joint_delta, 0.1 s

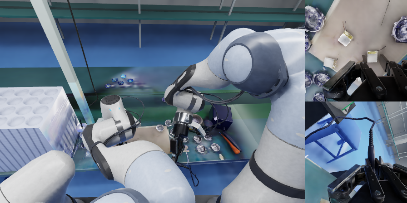R joints 16 20 -1 -139 30 95 -56, 193 -117 90, -87 28 -40, -23 48 85, 16. L joints 52 -62 -99 -158 -86 119 -107, 305 146 15, -1 1 -100, -73 -69 0, 35. Camera -87 10 742, 71 -4 -70, -2 -100 4

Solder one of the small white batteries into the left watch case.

R500500500500500500500484 L500501497499492503512501
